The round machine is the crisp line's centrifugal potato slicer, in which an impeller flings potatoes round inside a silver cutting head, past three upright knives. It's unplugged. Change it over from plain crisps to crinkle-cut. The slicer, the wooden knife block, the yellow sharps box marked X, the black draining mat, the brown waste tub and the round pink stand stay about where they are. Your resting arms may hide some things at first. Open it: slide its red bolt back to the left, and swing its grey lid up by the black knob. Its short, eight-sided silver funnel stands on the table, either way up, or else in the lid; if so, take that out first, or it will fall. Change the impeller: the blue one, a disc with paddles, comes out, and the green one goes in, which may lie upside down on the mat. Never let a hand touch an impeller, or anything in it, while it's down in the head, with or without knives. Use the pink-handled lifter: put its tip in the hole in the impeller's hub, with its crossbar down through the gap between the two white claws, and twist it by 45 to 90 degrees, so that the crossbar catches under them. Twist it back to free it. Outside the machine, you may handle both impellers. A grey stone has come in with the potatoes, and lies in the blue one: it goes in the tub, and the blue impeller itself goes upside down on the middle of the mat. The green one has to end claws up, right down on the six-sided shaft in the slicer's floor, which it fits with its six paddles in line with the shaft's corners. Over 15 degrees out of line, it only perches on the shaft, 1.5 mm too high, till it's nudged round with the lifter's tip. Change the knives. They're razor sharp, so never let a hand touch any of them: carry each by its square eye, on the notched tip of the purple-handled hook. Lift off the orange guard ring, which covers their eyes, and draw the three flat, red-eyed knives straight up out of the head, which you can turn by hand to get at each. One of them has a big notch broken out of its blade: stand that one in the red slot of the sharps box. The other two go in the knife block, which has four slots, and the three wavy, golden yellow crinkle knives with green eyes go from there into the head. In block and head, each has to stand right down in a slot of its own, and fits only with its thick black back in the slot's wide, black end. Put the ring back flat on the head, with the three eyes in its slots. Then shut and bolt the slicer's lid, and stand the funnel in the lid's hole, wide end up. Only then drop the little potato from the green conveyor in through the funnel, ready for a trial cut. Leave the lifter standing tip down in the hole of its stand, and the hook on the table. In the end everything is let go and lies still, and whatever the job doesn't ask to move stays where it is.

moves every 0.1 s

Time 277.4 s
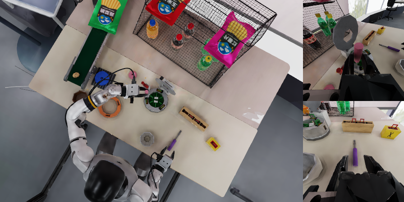C585 R524805217548552571583499445037e494772137 L495779286592538504504502400016e415759258

L458494526499477498490
L466503535500478498490
L469510545500477498490
L474517552500478498490
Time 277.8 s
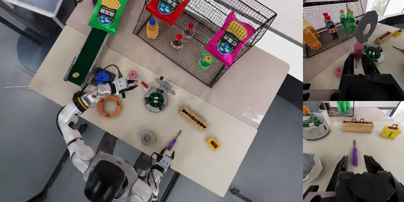C585 R524805217548552571583499445037e494772137 L483781299588537529531500405016e408759255

L474522556500477499490
L479521546500482500490
L481517538501485501490
L490509520501492500490
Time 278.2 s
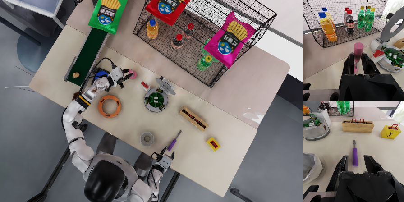C585 R524805217548552571583499445037e494772137 L477787314581536546550499413016e411762255

L495506509501496501490
L498502502
L499502500
L499502499
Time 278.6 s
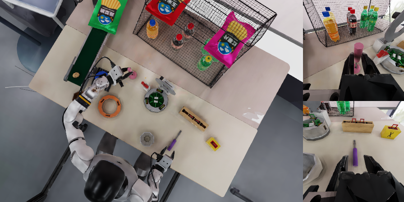C585 R524805217548552571583499445037e494772137 L476787315580536548552500414016e412762255

L500502499
L500502499
L499503500
L499502500
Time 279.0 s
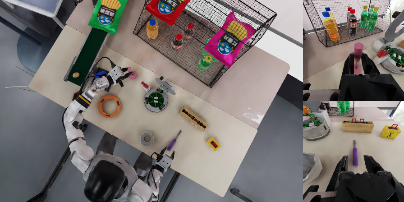C585 R524805217548552571583499445037e494772137 L476787315580536548552500414016e412762255

L499502500
hold
hold
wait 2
L501502500
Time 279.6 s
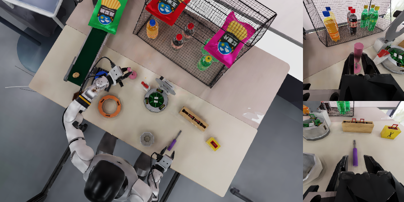C585 R524805217548552571583499445037e494772137 L476788315580536549552501415016e412762255

L502503500500501500490
L502504500499502500490
L502504500
L503503501
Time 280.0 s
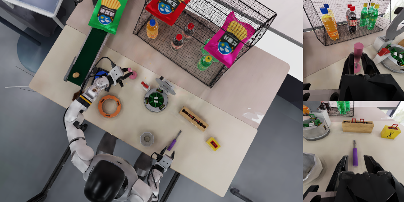C585 R524805217548552571583499445037e494772137 L476790315580537547551499414016e413763255

L504501501
L503500501
L502498501
L502500500
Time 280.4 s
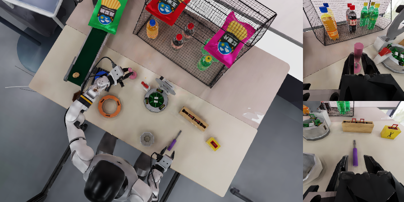C585 R524805217548552571583499445037e494772137 L476791315580537547551499414016e414764256

L502503500
L502503500
L501502500
hold
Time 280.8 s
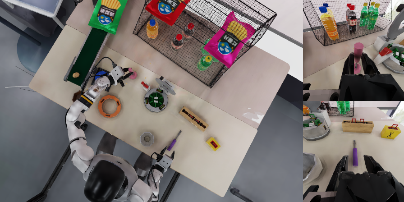C585 R524805217548552571583499445037e494772137 L477791316580537547551500414016e414764256

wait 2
L500503500
L500506500
L499506501
L499503501
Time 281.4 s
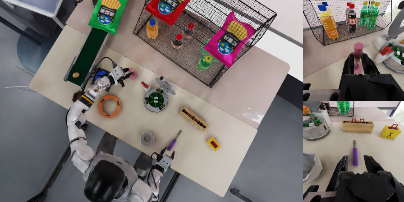C585 R524805217548552571583499445037e494772137 L477793316580536547550500414016e415765256

hold
hold
hold
L500501500500501500525
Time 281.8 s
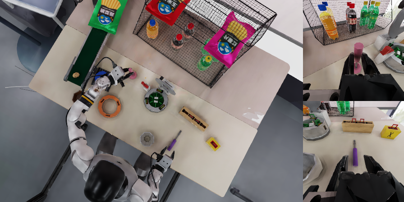C585 R524805217548552571583499445037e494772137 L477793316581537547550500414018e415765256

L500501500500501500525
L500500500500501500520
hold
hold
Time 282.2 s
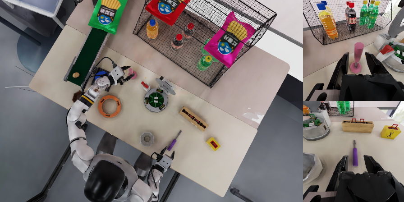C585 R524805217548552571583499445037e494772137 L477793316581537546550499413040e415765255

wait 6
L495498497
L490496495
L482490486499499501500
L475486479498497501500
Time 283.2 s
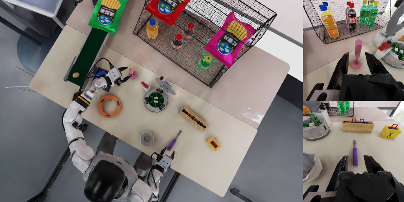C585 R524805217548552571583499445037e494772137 L471792313580538547550501414040e409763254

L475496461493494506500
L482508447490491509500
L486517437487489512500
L485519435486488513500
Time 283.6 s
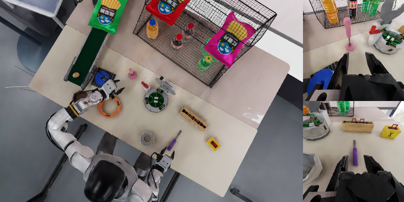C585 R524805217548552571583499445037e494772137 L463796296568554550560499420040e396758247

L484520434486488514500
L481522435486488515500
L481523434486488515495
L479524434485487515495
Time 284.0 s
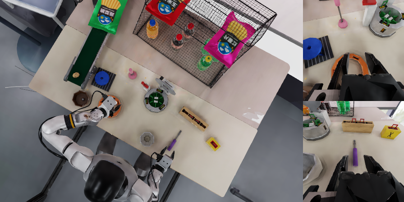C585 R524805217548552571583499445037e494772137 L456803275549572550572499431037e391755242

L481521445488490513500
L484517456489492510500
L490511475494495506500e498512494
L494507485495498503500e499509495
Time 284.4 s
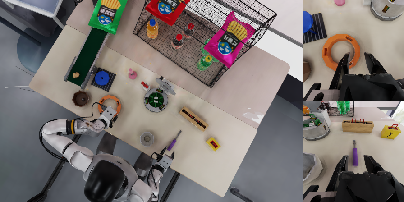C585 R524805217548552571583499445037e494772137 L453807263537580547578500437035e391758241

L497504493
L497503496
L497504495
L497504495
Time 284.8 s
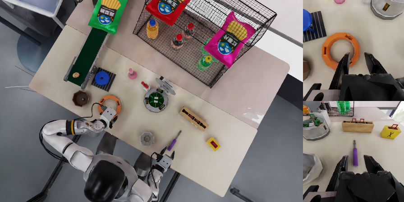C585 R524805217548552571583499445037e494772137 L452807262537581546578500437035e391759240

L498503496
L499502497
hold
hold
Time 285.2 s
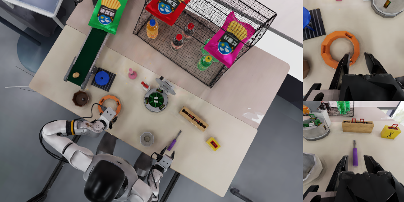C585 R524805217548552571583499445037e494772137 L452808261536581545578500437035e391759240

hold
hold
L503506503
L505510506
L505512508
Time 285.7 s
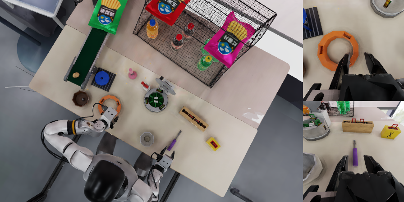C585 R524805217548552571583499445037e494772137 L453810262537582544578499437035e392761240

L502511508
L502509506
L502508506
L503507506
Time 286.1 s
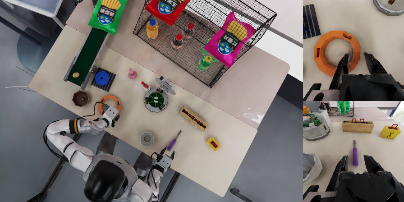C585 R524805217548552571583499445037e494772137 L454813263536582544578499437035e393764240

L503507506
L503507506
L502504505
L501502503
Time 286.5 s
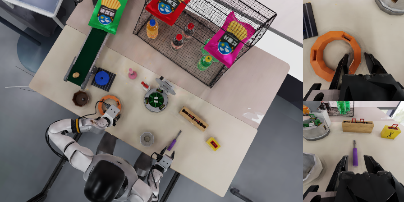C585 R524805217548552571583499445037e494772137 L455815264536582544578500437035e394766240

L500500502
hold
L500500502501501500465
L500500502501501500465
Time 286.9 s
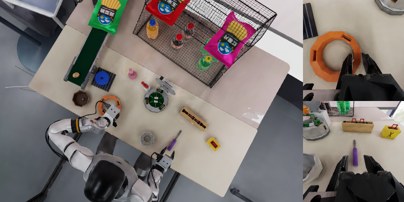C585 R524805217548552571583499445037e494772137 L455815265537582545578500437019e394766240

L500500502501501500479
L499500501501500500485
L499500501501500500485
L499500501501500500485
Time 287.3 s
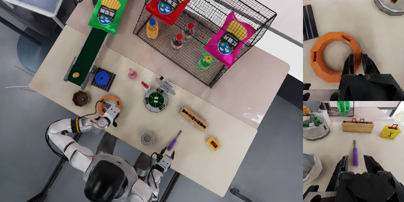C585 R524805217548552571583499445037e494772137 L455815265537581545577500436016e394766241

hold
hold
hold
hold
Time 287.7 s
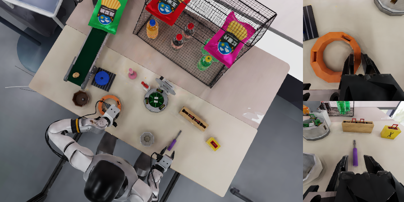C585 R524805217548552571583499445037e494772137 L455815265537581545577500436016e394765241

L500494499
L500489499
L507478499499507500490
L515469501500513499490
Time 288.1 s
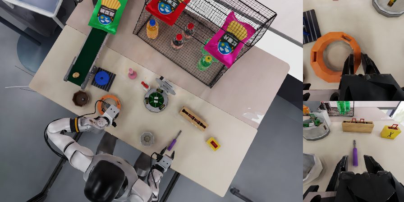C585 R524805217548552571583499445037e494772137 L456811266538581544575502433016e394763242

L525466501501525499490
L532468497500534500490
L535470498500540501490
L533472499500540502490
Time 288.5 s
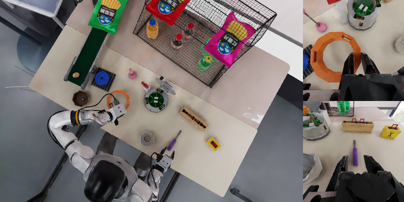C585 R524805217548552571583499445037e494772137 L468798265554579527541503409016e400756250

L532476499500540503490
L532475502501539503490
L539481504502535502490
L544487507503531502490
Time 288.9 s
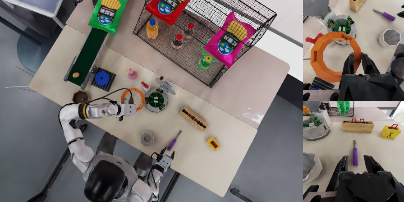C585 R524805217548552571583499445037e494772137 L481790264559580499494503400016e413752258

L553499508503527502490
L560504510504524501490
L553506508504518500490
L540504510504513500490
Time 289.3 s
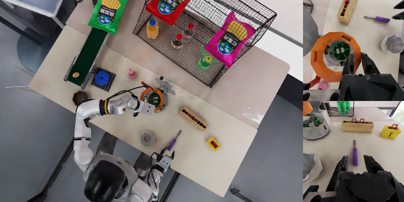C585 R524805217548552571583499445037e494772137 L500793264555582484467504406016e431751262

L521499509503506499490
L513494506502503498490
L506491503502501497490
L507490502502501497490
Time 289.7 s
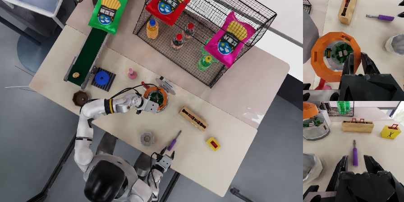C585 R524805217548552571583499445037e494772137 L502794266554582483464505407016e435751261

L507489500502501497490
L506490501
L506492500
L504494500
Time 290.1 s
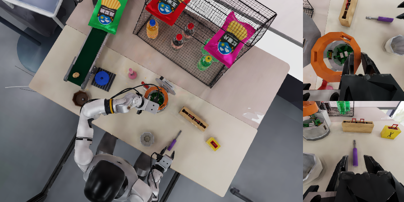C585 R524805217548552571583499445037e494772137 L503793266555582484463506407016e435750261

L503496500
L501498500
hold
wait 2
L500504500498501501490
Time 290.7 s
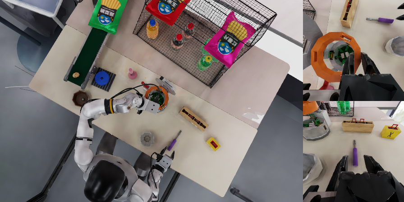C585 R524805217548552571583499445037e494772137 L504792266556581484463507407016e436750261

L499507499497502502490
L499510499497503502490
L497511500498502503490
L498511501499502503490
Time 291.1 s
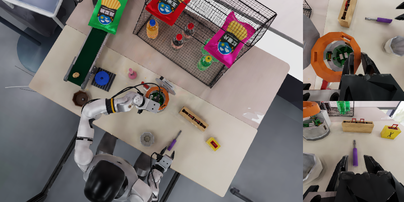C585 R524805217548552571583499445037e494772137 L504794266554582480461503408016e437750261

L497512500498502503490
L497511500498502502490
L497508500
L497506500
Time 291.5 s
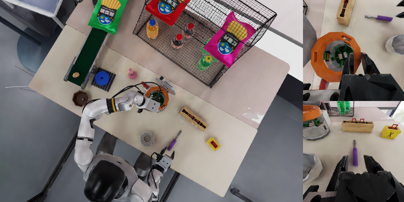C585 R524805217548552571583499445037e494772137 L504796266553582478460501408016e438751261

L498505499
L498505499
L498505499
L497505499
L498504500
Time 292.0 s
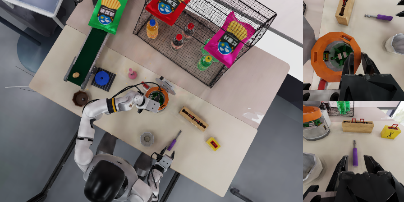C585 R524805217548552571583499445037e494772137 L503797266553582478460501408016e438751261

L499502500
hold
hold
hold
L499503499
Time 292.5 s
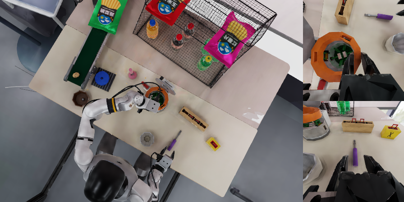C585 R524805217548552571583499445037e494772137 L503797266552582477460501408016e438752261

L499505498
L499507498
L500507500
L501506500
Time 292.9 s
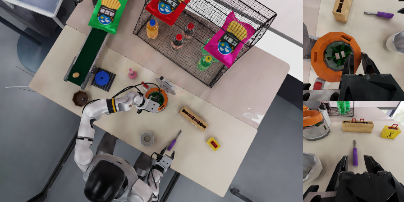C585 R524805217548552571583499445037e494772137 L503800266552582477459500409016e437753261

L501506500
L501507501
L500506501
L501503501
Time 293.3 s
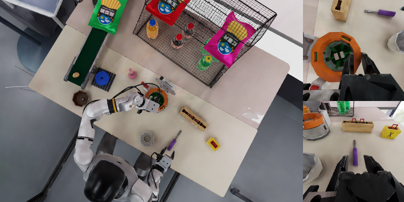C585 R524805217548552571583499445037e494772137 L503802265552582477459500409016e438754261

hold
hold
hold
hold
R499495510501499499500 L500500500500499501515
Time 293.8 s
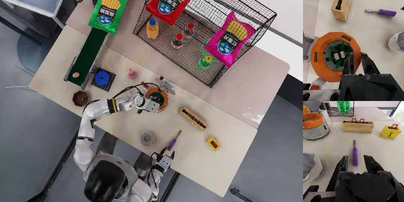C585 R524805217548551571583499445037e495773138 L503802266552582477459500409017e438754261

R498489519501497499500 L500500500500499501515
R496480536501493500500 L497495501500499501512
R494474545501491500500 L494490502
R494469551501490500494 L491475503499499499500
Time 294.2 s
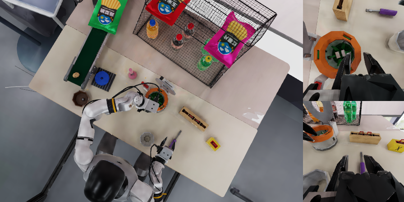C585 R523796232543546577587499451036e504781150 L502800267552583479460501408030e436753261

R493473550498490500494e541523569 L489463503498499497500
R492475550497489500494e538512574 L479466506492492488500
R494476550497490500500 L471478506487487479500
R495477550497490501495 L466483509486481473500
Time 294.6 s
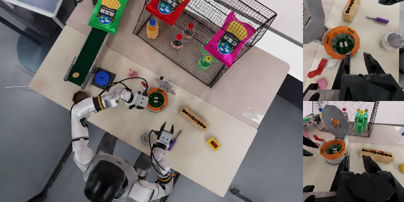C585 R521783252533544584593499464029e516786176 L492793271565573479473496404030e422752260

R497475552498490501500 L470479508488480470500
R497474553499490501495 L470476510492476471500
R496473554500491500500 L469478511494473473500
R496472555500490500500 L467475514499470477500
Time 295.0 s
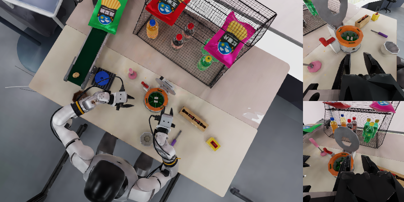C585 R518772271522542588597499476024e521778197 L478790275587550498503489401030e401755251

R498471556500491499500 L467473514501469479500
R500470555499492499495 L463474517505466484500
R500469554499492500495 L461478517505465487500e475473471
R501478540489495502486 L457476520509464493500e485461478
